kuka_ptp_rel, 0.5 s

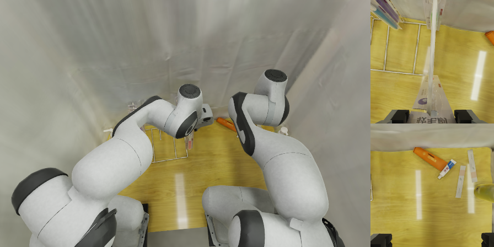R joints -7 -36 -11 -152 -8 116 31, 329 -348 347, -2 -1 -100, 3 -100 0, 78. L joints -12 -19 -31 -142 -12 125 -3, 313 -79 314, -1 -1 -100, 22 -98 1, 41. Camera -91 -42 1126, 48 -2 -88, -5 -100 -1

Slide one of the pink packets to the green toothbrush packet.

L: PTP_REL {A1 2.15, A2 3.91, A3 -0.07, A4 2.91, A5 2.68, A6 0.50, A7 0.38}
L: GRIP(36.9)
